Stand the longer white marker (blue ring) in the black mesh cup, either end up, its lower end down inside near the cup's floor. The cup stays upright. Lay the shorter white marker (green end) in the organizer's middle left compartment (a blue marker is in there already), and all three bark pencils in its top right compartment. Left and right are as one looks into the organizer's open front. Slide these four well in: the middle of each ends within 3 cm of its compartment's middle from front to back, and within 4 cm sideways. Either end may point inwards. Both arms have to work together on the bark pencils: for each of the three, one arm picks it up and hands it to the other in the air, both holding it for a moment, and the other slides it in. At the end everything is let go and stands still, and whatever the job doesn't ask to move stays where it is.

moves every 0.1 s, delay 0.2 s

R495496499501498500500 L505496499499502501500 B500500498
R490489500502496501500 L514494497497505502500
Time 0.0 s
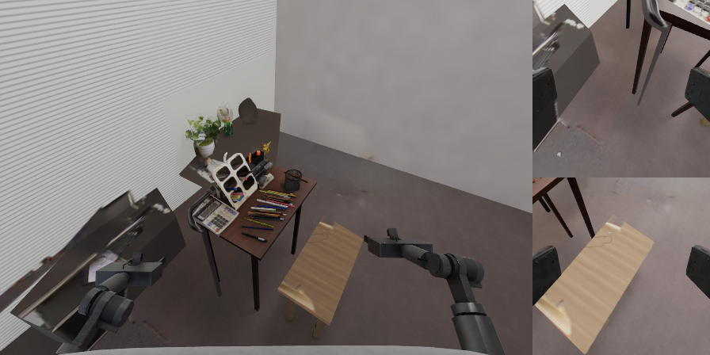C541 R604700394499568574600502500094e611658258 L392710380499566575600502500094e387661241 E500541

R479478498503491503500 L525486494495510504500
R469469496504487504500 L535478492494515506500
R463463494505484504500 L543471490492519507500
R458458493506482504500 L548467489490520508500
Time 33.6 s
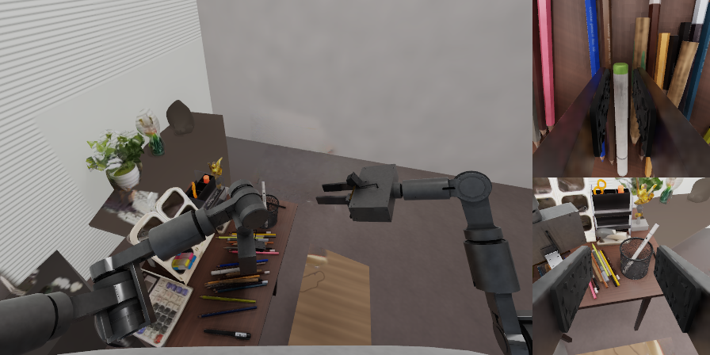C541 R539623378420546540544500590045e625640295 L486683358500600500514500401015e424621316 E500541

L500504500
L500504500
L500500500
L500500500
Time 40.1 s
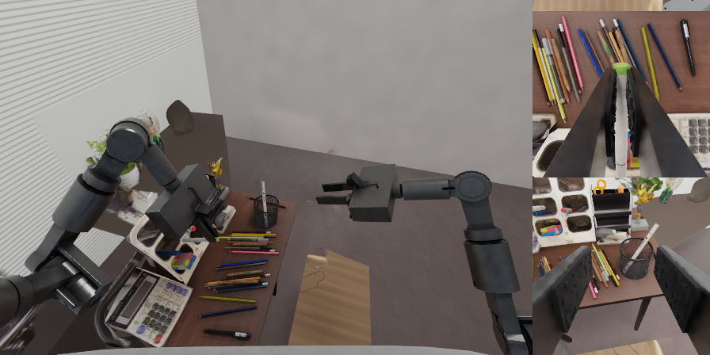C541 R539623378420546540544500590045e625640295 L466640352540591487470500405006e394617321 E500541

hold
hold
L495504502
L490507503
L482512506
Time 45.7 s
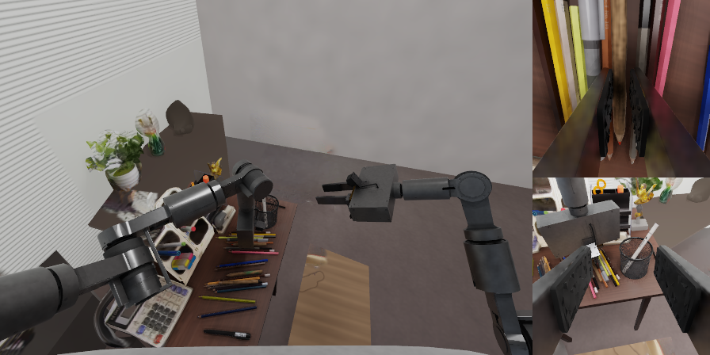C541 R539623378420546540544500590045e625640295 L487685379501600500500500400011e432605324 E500541

hold
hold
L500501500500500500494
L500502500500500500494
hold
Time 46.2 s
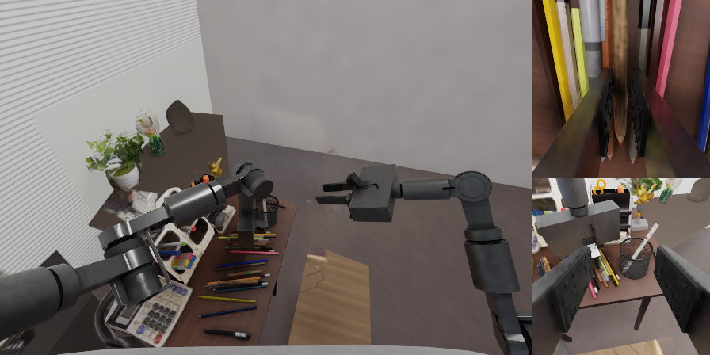C541 R539623378420546540544500590045e625640294 L487685379501600500500500400009e432604324 E500541

hold
hold
L500501500500500500505
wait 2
L500493500
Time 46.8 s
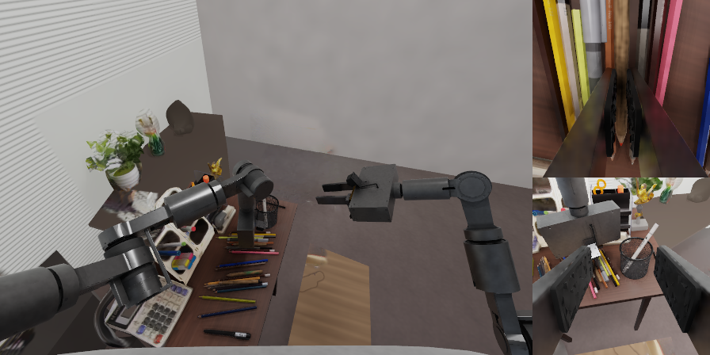C541 R539623378420546540544500590045e625640294 L487685379501600500500500400006e432604324 E500541

L500486500
R494500498500500500483 L495470497499502497500
R487499496500500500483 L491455495499505495500
R472498491500500500495 L480450491498511489500
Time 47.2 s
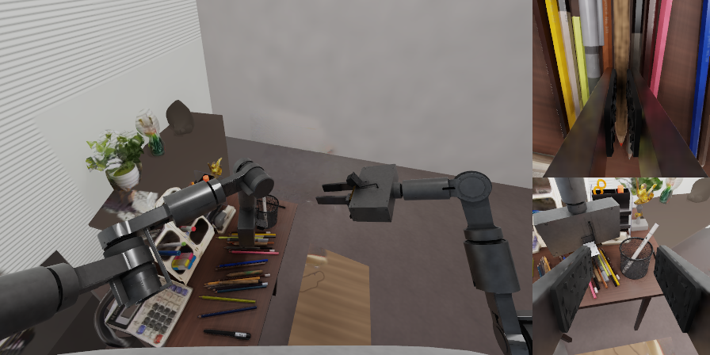C541 R538623378420546540545500589034e624640295 L487679378503600499498499400006e427605325 E500541

R460497486 L472448485496516483500
R450495482 L464450485495516483500
R445494481 L464450485496516484500
R442494480 L459453487497513486500
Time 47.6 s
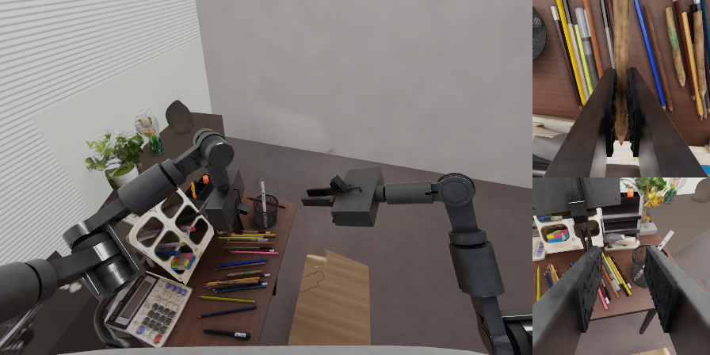C541 R522622372421546540545500589030e615642296 L477656372524597491476497403006e408606327 E500541

R442494480 L456455489497510488500e453490502
R442494480 L456462492498507492500
R442494480 L457467494499505494500
R442494481 L470478496499504496500
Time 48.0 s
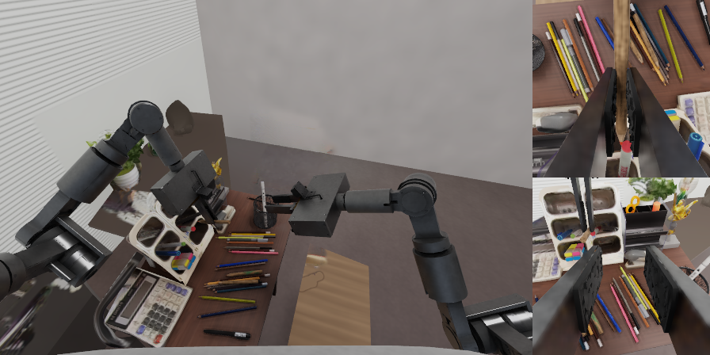C541 R501620364421546540545500589030e600642297 L461638367538591483461499408006e391604328 E500541

R441494481 L482487498
R447501490 L493494499
R454508500 L498499500
R470509504
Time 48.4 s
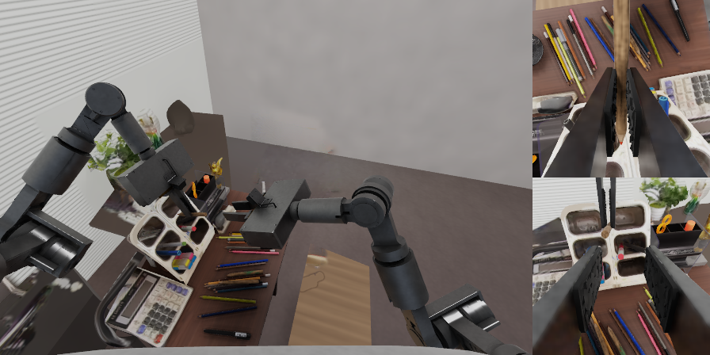C541 R476618357420546540545500590030e583641297 L450630365541589481456500410006e382601327 E500541

R483506505e497495507
R493504503e503496507
hold
hold
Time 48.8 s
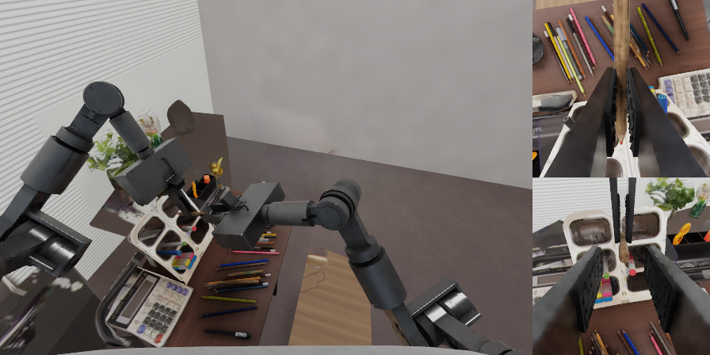C541 R464621358420546540544499590030e576639298 L450630365541589481456501410006e382601327 E500541

hold
R496502503
R492504505500499500500
R487508506
R482510508
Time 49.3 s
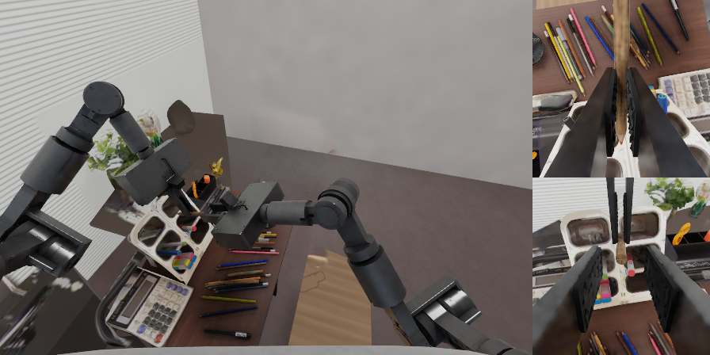C541 R463622359420546539544500590030e576638299 L450630365541589481456501410006e382601327 E500541

R485508507e500494508
R490506505e504494510
R496503503500500500476
R499501500500500500477
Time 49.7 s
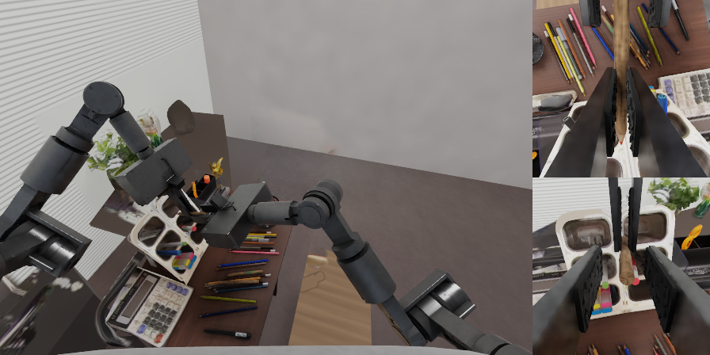C541 R456625362420545539544499590030e574637300 L450630365541589481456501410006e382601327 E500541

hold
hold
hold
hold
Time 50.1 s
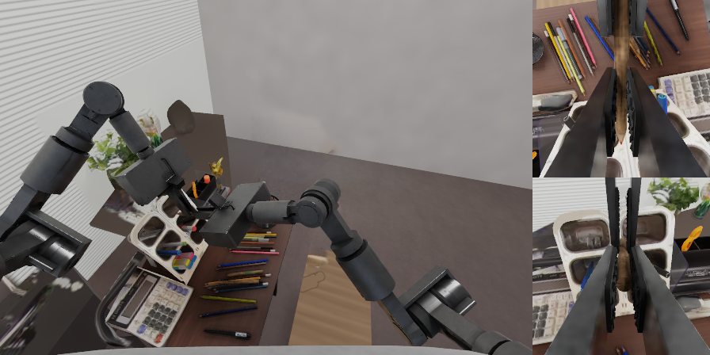C541 R456626362420546539543500590008e575636301 L450630365541589481456501410006e382601327 E500541

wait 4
L501500500500500499519
L500500500500500499519
L496493502500500500506
Re506497506 L494486503
Re507497507 L489479497
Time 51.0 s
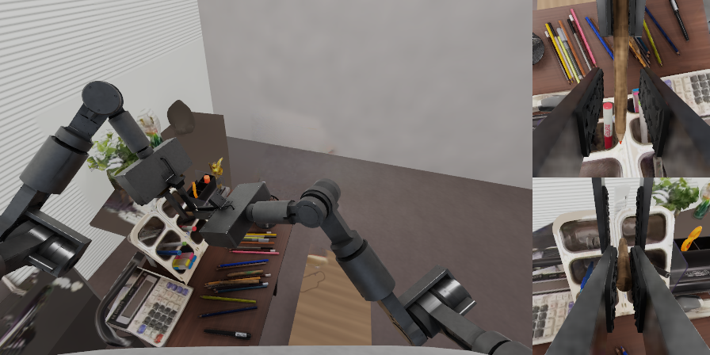C541 R456626362420545539544500590008e575636301 L449628365541589480456501410024e381600328 E500541

L484476491
R498501507 L483488471
R497502514 L484501453
R494504528 L485511448498502500500
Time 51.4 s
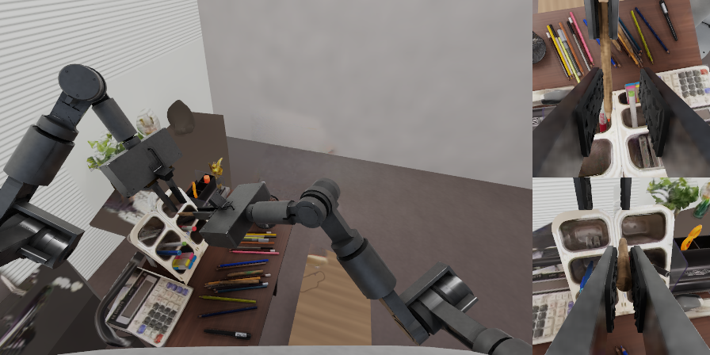C541 R456626363420546539544500590008e576635303 L444620360542589481456502410024e377600327 E500541

R491505539 L485515448496502500500
R482509534 L486518454494502499500
R474514527 L488520460494504499500
R471514519 L490521465493504500500
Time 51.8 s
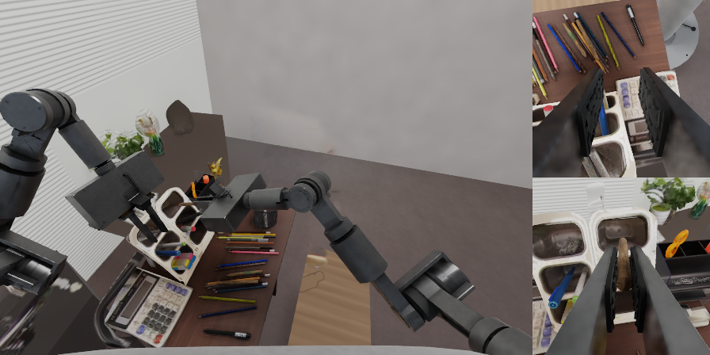C541 R452629376420546539544499590008e573631307 L438624340541588477455498411024e370609319 E500541

R471515516 L492520469492503499500
R472513514 L494516476494502499500
R475512513 L495512483495502500500
R483509510 L497506492497501500500
